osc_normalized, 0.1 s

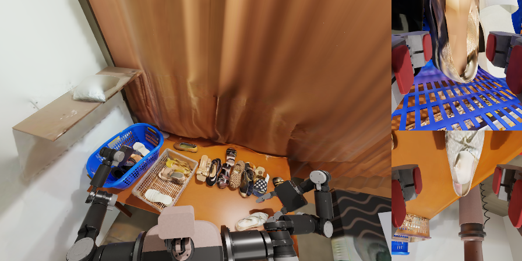R 203 -488 136, -12 56 -82, -98 -20 0, 106. L 681 415 139, 45 -8 -89, 66 -65 39, 82. Camera -85 -70 1268, 67 -2 -74, -7 -100 -4

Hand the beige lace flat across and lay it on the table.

[0.000, 0.000, 0.000, 0.000, 0.000, 0.000, -0.99, 0.007, -0.002, -0.018, 0.000, 0.000, 0.000, -0.49]
